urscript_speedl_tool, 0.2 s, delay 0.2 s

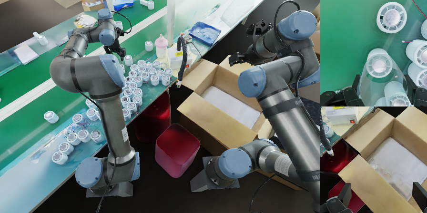R 351 548 540, -3 90 45, 100 0 6, 87. L -289 825 862, 0 100 0, 96 0 -28, 64. Camera 954, 0 86 51, 100 0 0

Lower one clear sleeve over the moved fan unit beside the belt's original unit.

speedl(in_tool([0.000, 0.000, 0.000, 0.00, 0.00, 0.00]), a=5) # right
rq_move(1) # right
speedl(in_tool([-0.002, -0.003, 0.031, 0.00, 0.00, 0.00]), a=5) # left
rq_move(123) # left
